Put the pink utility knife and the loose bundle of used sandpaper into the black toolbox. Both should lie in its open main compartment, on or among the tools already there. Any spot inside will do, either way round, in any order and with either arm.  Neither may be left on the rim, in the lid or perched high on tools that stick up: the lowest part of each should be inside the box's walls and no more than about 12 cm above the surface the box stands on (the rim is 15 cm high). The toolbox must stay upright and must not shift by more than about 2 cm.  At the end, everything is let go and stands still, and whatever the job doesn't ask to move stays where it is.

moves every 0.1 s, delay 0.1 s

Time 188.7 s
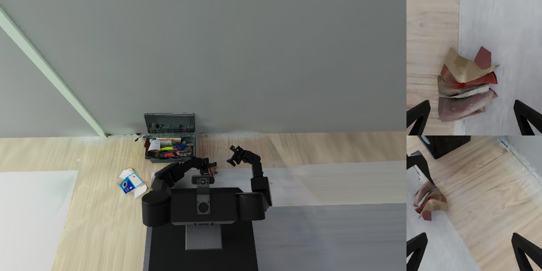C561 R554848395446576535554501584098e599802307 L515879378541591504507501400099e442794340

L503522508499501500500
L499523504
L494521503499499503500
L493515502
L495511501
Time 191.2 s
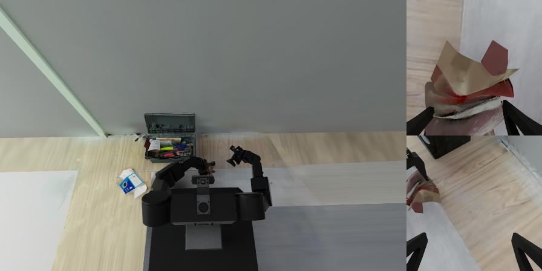C561 R554848395446576535554501584098e599802307 L510879378535594502515496401071e440794339

L508423495500492495500
L495430503499486497500
L483438511498481497500e478507480
L472456521497477498500e481505484
L469471526496475499500
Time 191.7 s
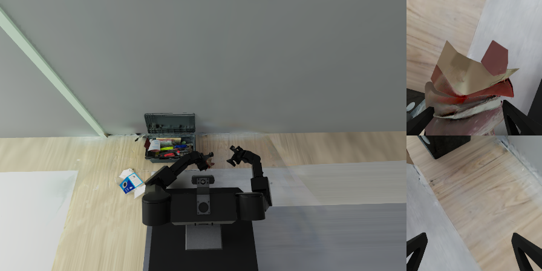C561 R554848395446576535554501584098e599802307 L505848379535593507541491409071e425797330

L464486530495476501500
L463493532494475500500
L460501533493474501500
L459504535493474502500e492491508
L457505536492474502500e492488512
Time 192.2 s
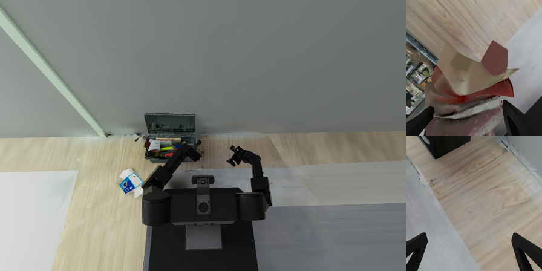C561 R554848395446576535554501584098e599802307 L488843392530595512576484437071e421797327

L454502541494475503500
L460501537494476502500
L464502532494477502500
L475501525496483501500
L485499520497488500500e500487515
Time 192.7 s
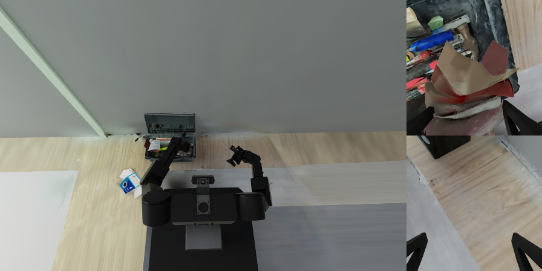C561 R554848395446576535554501584098e599802307 L467845407521597512595483474071e419793332

L497498512498494499500e500490512
L499498507
L498500503
L499500502
L499500502
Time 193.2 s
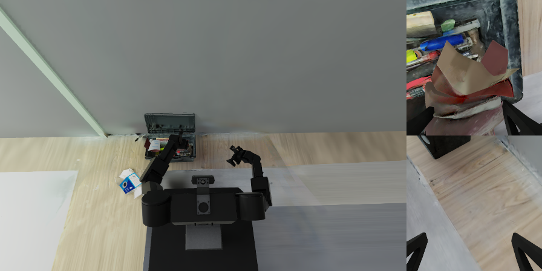C561 R554848395446576535554501584098e599802307 L465844410521597511597481482071e419790335

L500499502
L500499502
L501498502
hold
hold
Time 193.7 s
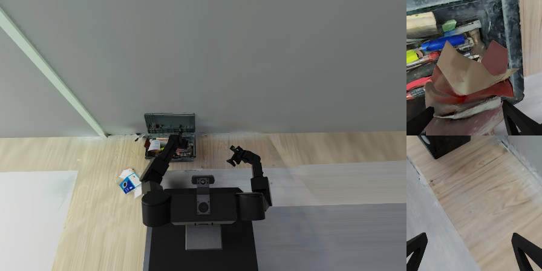C561 R554848395446576535554501584098e599802307 L464844410521597511597481482071e419790336

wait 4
L498506510
L497511521
L497531516
L500548505499498499500
L500558491496498500500
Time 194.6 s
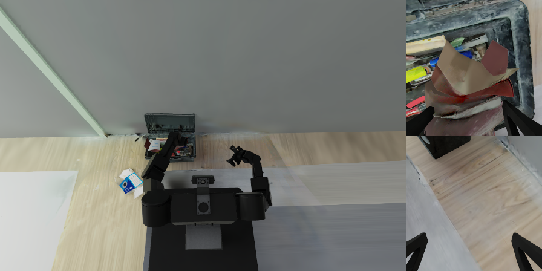C561 R554848395446576535554501584098e599802307 L463852419520597516597483481071e423787341

L498556488495499501500
L501542491496499500500
L503530495497499500500
L503516501
L504509501
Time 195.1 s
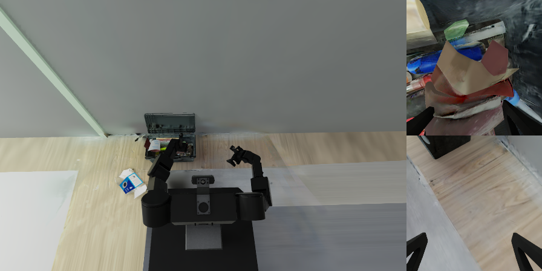C561 R554848395446576535554501584098e599802307 L462870416520597513597482483071e430788343

L503507497
L503506495
L502505495
L502505494
L502505494
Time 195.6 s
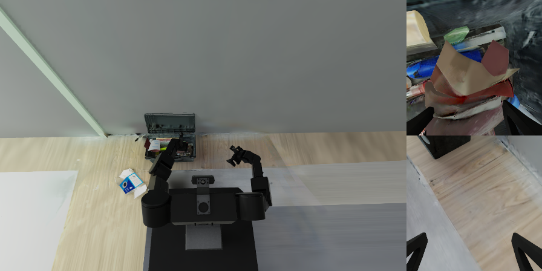C561 R554848395446576535554501584098e599802307 L463870417520597513597482483071e432786346

L503505495
L503504496
L502504495
L502504496
L502503497
L502503497
L501503497
L501502497
L500502498
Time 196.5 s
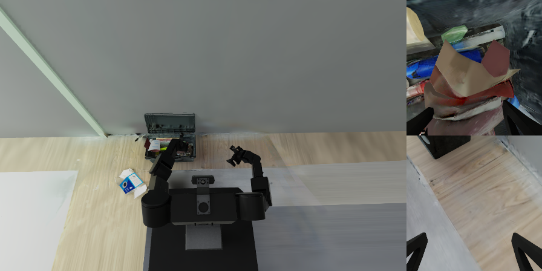C561 R554848395446576535554501584098e599802307 L463871417520597513597482483071e432786346

hold
hold
hold
hold
L499499501500500500515
L499499501500500500515
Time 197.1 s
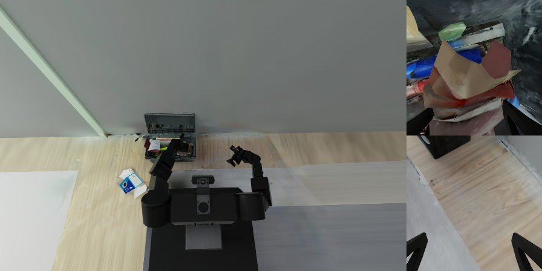C561 R554848395446576535554501584098e599802307 L464872416520597513597482483073e433787345

L500499501500500500511
L501497503
L501496504
L501497503
L501497503
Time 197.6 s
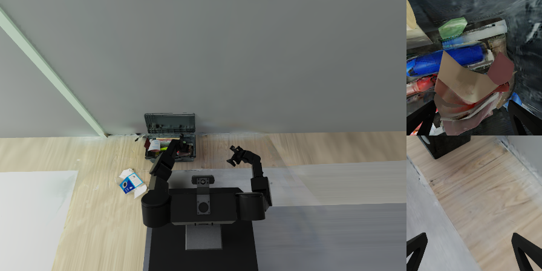C561 R554848395446576535554501584098e599802307 L463872416520597512597482483084e430787344

L498481501
L495464499
L491441502505500499500
L485430500505499499500
L485427495514500500500
L485431490522500503500
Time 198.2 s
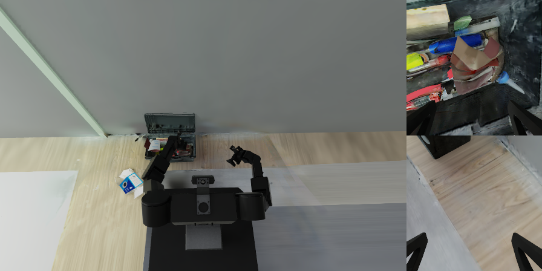C561 R554848395446576535554501584098e599802307 L459852413517598512598485485084e420789337

L485448480524500505505
L486459478525500506505
L491470484519501504500
L496478488512501502500
L495487496507500501500
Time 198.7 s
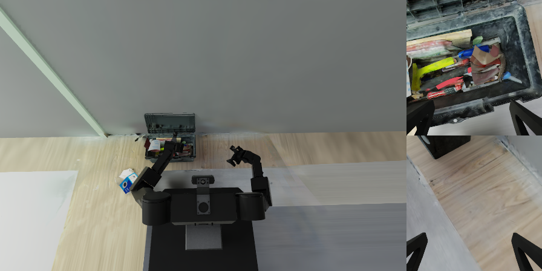C561 R554848395446576535554501584098e599802307 L453833406506590543599501483088e406793321

L496494497
L494499499
L494499499
L494499499
L494499499
L495499499
L498499500
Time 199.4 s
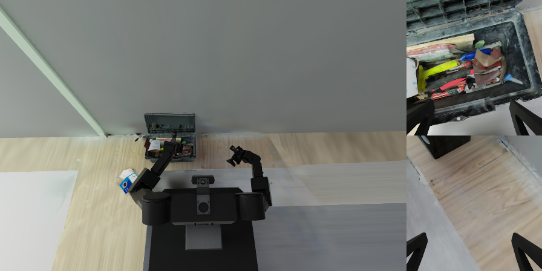C561 R554848395446576535554501584098e599802307 L452831405505588547598503483088e405793319

hold
hold
hold
hold
hold
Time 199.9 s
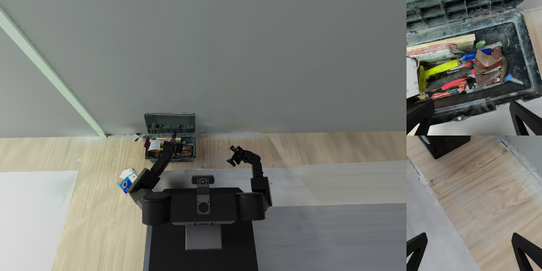C561 R554848395446576535554501584098e599802307 L452831405505588547598503483088e404793319

hold
hold
hold
hold
hold
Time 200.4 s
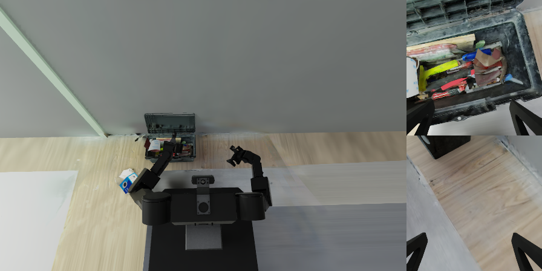C561 R554848395446576535554501584098e599802307 L452831405506588547598503483088e404793319

hold
hold
hold
hold
hold
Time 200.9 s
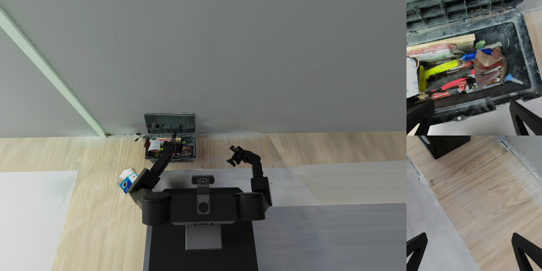C561 R554848395446576535554501584098e599802307 L452831405506588547598503483088e404793319

done
